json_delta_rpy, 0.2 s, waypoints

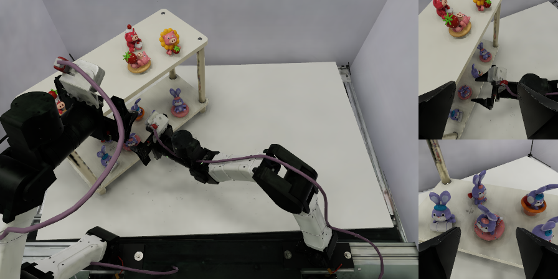R 315 215 155, 51 86 -6, 86 -51 0, 73. L 221 205 443, 89 -39 -25, -41 -91 -3, 83. Camera -165 9 952, 51 0 -86, -1 -100 0

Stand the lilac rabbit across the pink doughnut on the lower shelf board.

{"right": {"position": {"x": -24.6, "y": -44.1, "z": -4.9}, "rotation": {"roll": -0.5, "pitch": 0.1, "yaw": 0.0}, "grip": 1.00}, "left": {"position": {"x": 0.0, "y": 0.0, "z": -0.2}}}
